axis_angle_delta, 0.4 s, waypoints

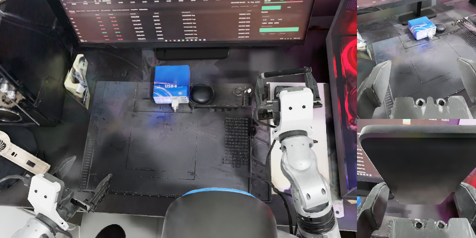R 348 -101 232, 100 9 -1, 9 -99 7, 78. L 175 272 172, 87 -41 -27, -41 -91 4, 84. Camera 2 8 856, 38 12 -92, 5 -99 -11

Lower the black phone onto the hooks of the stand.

right position: -1.1 7.7 2.1; rotation: -0.10 -0.44 0.89 27.5; gripper: 5.0
left position: 0.3 -2.9 1.0; rotation: 0.37 -0.52 -0.77 19.0
